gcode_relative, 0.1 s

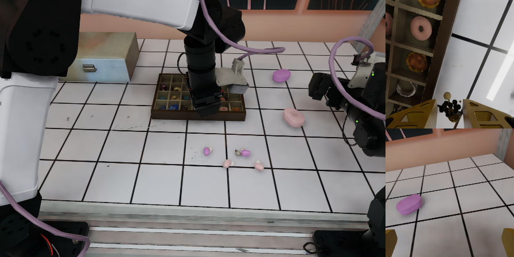R 362 -337 101, 97 -11 -23, -13 -98 -11, 93. L 305 -10 61, 10 -10 -99, -95 -30 -7, 17. Camera -151 4 468, 69 3 -72, 3 -100 -1

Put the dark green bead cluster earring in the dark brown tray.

T2 G91 G1 X7.9 Y3.0 Z0.2 A-1.4 B-0.7 C3.5 S16.0
